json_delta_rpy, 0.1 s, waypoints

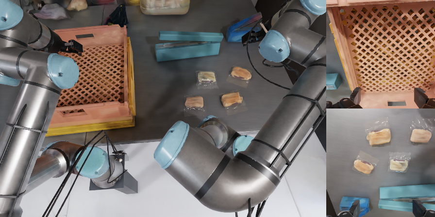R 379 -373 400, 48 -1 -88, 0 100 -1, 88. L 369 364 417, 47 -2 -88, 1 100 -1, 88. Camera -189 21 942, 48 -1 -88, -6 -100 -2

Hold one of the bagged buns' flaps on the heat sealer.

{"right": {"position": {"x": 42.0, "y": -25.1, "z": -79.7}, "rotation": {"roll": -0.8, "pitch": 6.0, "yaw": 12.2}}}
